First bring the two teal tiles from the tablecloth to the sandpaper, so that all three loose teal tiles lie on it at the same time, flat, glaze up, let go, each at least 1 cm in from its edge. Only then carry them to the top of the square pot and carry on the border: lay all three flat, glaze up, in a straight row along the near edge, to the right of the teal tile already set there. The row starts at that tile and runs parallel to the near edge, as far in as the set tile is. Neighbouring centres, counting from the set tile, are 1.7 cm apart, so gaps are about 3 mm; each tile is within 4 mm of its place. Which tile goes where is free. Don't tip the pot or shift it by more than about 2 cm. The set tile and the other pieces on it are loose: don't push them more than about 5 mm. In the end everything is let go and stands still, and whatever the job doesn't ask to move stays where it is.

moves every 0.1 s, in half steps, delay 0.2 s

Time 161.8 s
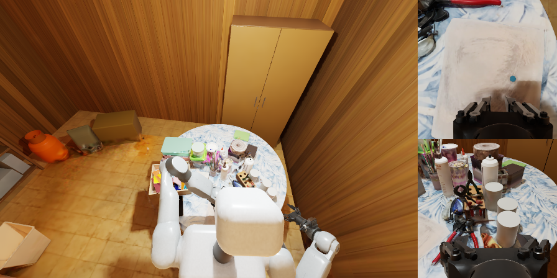C548 R630777346470558575592498538090e595758222 L531813344521598498492500400027e456675358

L517512485
L509516489
L508520496
L507522490
L506518494
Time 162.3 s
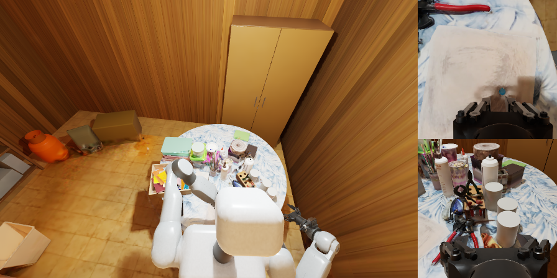C548 R630777346470558575592498538090e595758222 L536818339521598497491499400027e462681359

L504516496
L504514496
L504514498
L504514496e498522500
L502512498e496520500
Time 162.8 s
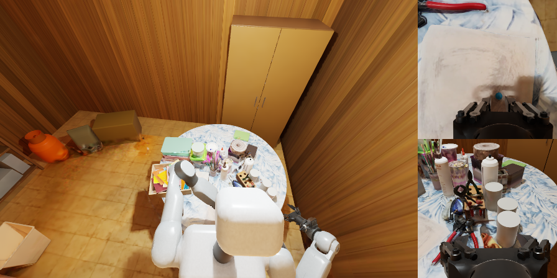C548 R630777346470558575592498538090e595758222 L537822337521598497492499400027e464685359

L502504500
hold
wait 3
L498506504
L498512504
L498516502
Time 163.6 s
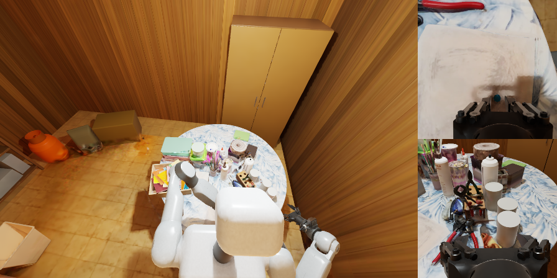C548 R630777346470558575592498538090e595758222 L538824337521598498492499400027e464688359

L498516500
L500510498
L500506496
L500502496500502500473
L500502496500502500473e494510500
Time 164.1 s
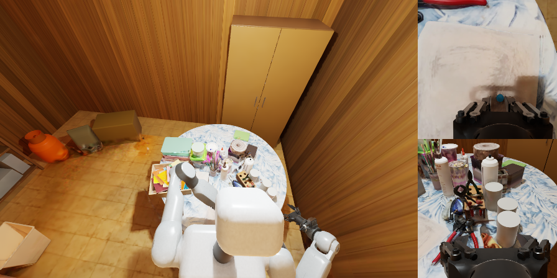C548 R630777346470558575592498538090e595758222 L537826338521598498492500400027e464690359

L500502496500500500483e494510500
L500502496498500500489
L500502496500500500489
L500502498500500500489
L500488498
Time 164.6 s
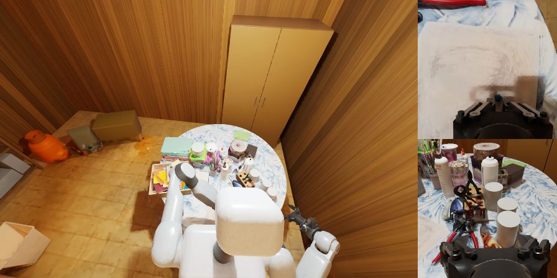C548 R630777346470558575592498538090e595758222 L537826337521598498492500400012e463690359

L500476498
L487450515
L476432531
L457430558
L446434569
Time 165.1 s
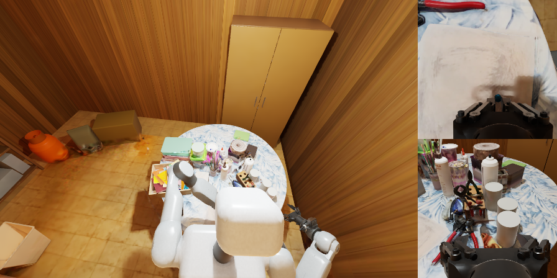C548 R630777346470558575592498538090e595758222 L535818339521598497492499400012e459684359

L444448571
L451458561
L457464552e477444483
L472476536e493458488
L472476540
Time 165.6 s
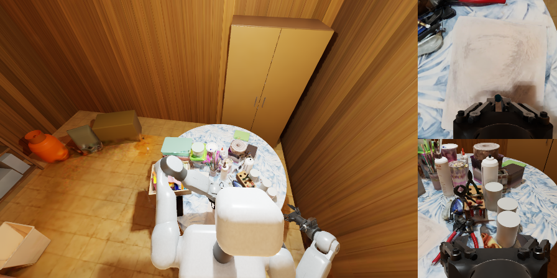C548 R630777346470558575592498538090e595758222 L523806353522598497491499400012e449669356

L464470542
L455462561
L472476542
L472476540
L464470542
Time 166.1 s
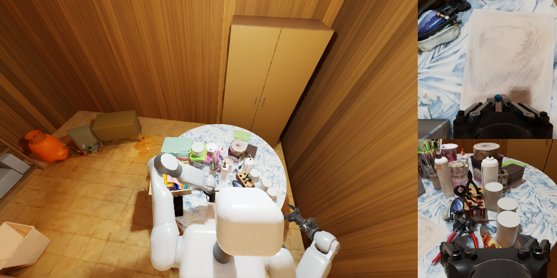C548 R630777346470558575592498538090e595758222 L515800363521598498492500400012e444660352

L455462563
L472476540
L472476540
L464470544
L455460563
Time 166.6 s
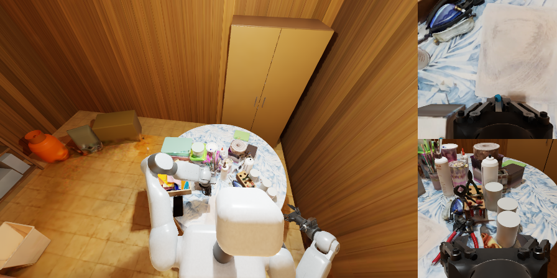C548 R630777346470558575592498538090e595758222 L508794370521598496491498400012e439654349

L472474542
L476480543
L475478549
L470472566
L479480549
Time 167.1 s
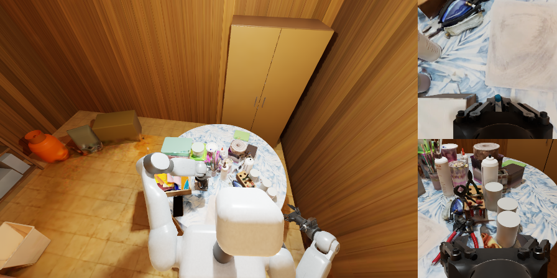C548 R630777346470558575592498538090e595758222 L500787381521598497491498400012e437651346

L488494541
L496504536
L500508534e497526512
L500506528e493524510
L501504522
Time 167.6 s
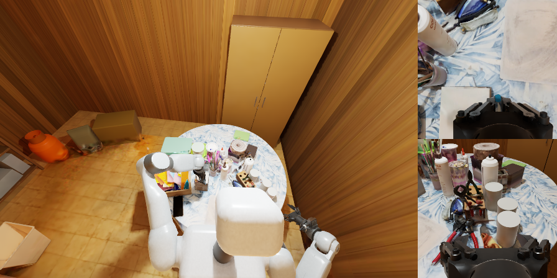C548 R630777346470558575592498538090e595758222 L498786391521598498491499400012e437652347

L501502520
L501502518
L503502512
L500506506
L502512502e490518505
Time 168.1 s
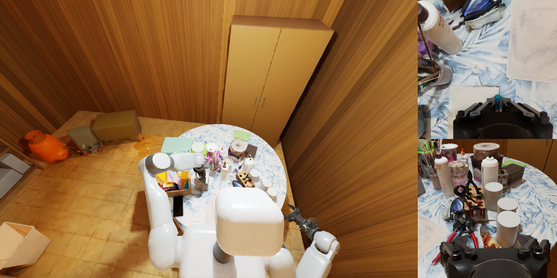C548 R630777346470558575592498538090e595758222 L498787395521598498492499400012e437655348

L500510502e488518505
L500504502
hold
hold
hold
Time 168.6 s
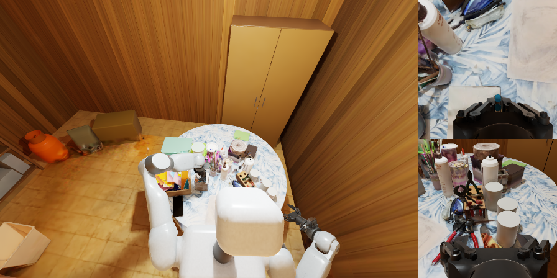C548 R630777346470558575592498538090e595758222 L498789395521598498492500400012e436658349

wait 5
L500504500
L500506500
L500508502
L500506502
L500504502
L502504500
L502502500500502500514
L502500500500502500510
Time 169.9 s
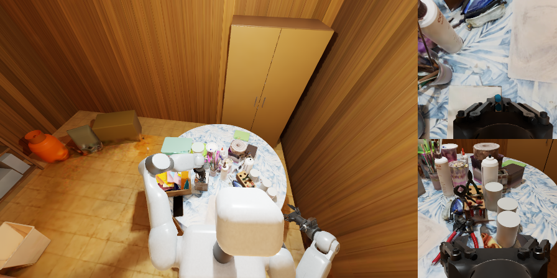C548 R630777346470558575592498538090e595758222 L498790395521598498492499400012e436659349

L500500500500500500508
hold
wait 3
L500486500
L500474500
L479458481500500500516
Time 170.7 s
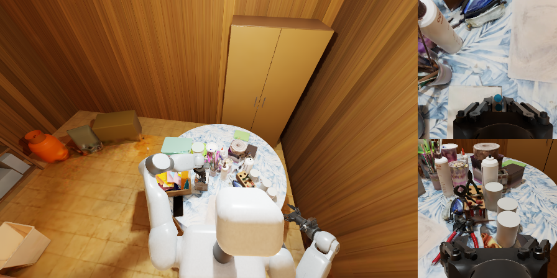C548 R630777346470558575592498538090e595758222 L498789395521598497491499400021e435658348

L458450460500500500516
L454462459500500500512e444470459
L466480464e458482470
L476490471
L481490479
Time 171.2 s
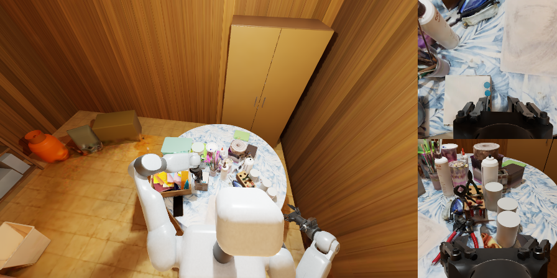C548 R630777346470558575592498538090e595758222 L490781388521598498492499400037e428651342

L483492485
L489494491
L492494494
L490494493
L487494491
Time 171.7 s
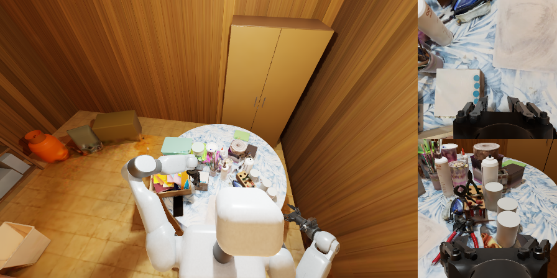C548 R630777346470558575592498538090e595758222 L487779385521598498491499400037e424649339

L489494491
L490494493e499486490
L494496496e502488494
hold
hold
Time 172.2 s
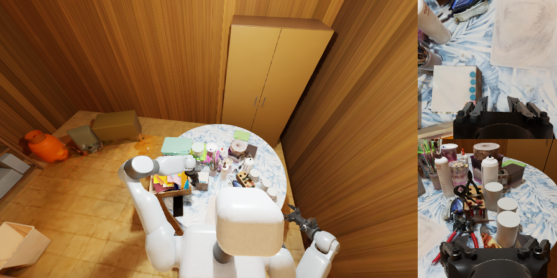C548 R630777346470558575592498538090e595758222 L484778383521598498492499400037e422648337

hold
hold
hold
hold
hold
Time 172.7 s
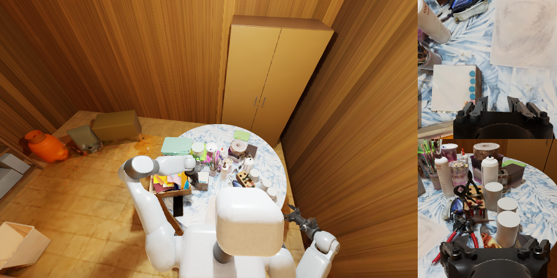C548 R630777346470558575592498538090e595758222 L484778383521598498491499400037e422647337

hold
hold
hold
hold
hold
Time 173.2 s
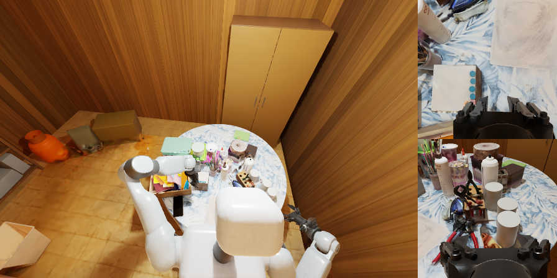C548 R630777346470558575592498538090e595758222 L484778383521598498491499400037e422647337

hold
hold
hold
hold
hold
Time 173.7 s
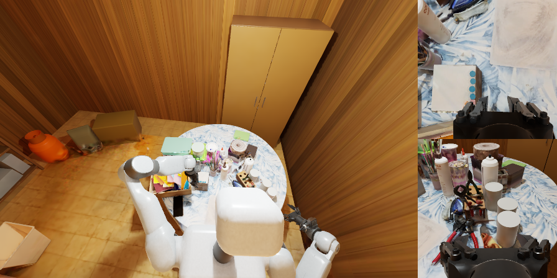C548 R630777346470558575592498538090e595758222 L484778383521598498491499400037e422647337

done
